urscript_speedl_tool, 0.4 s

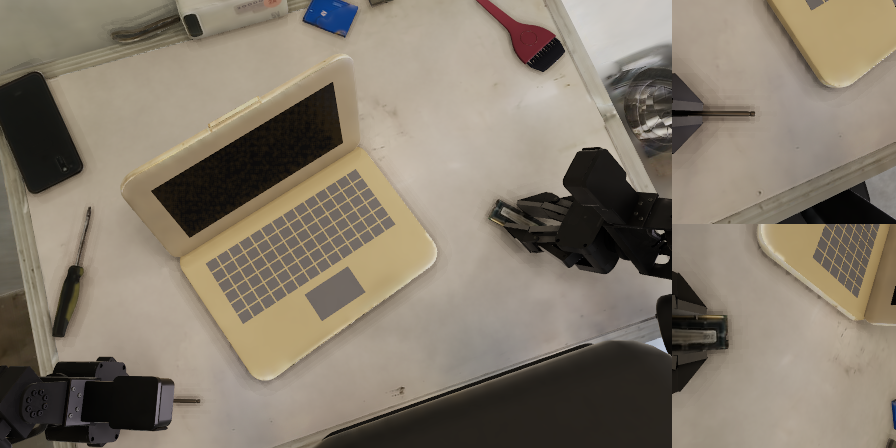R 236 731 207, -55 76 34, 52 0 86, 28. L -219 735 -9, 34 94 -1, -2 0 -100, 4. Camera 756, 0 96 27, 100 0 0

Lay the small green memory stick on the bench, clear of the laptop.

speedl(in_tool([-0.001, 0.003, 0.001, -0.01, 0.00, 0.00]), a=5) # right
rq_move(141) # right
speedl(in_tool([-0.001, -0.001, 0.005, -0.01, 0.00, -0.01]), a=5) # left
rq_move(197) # left
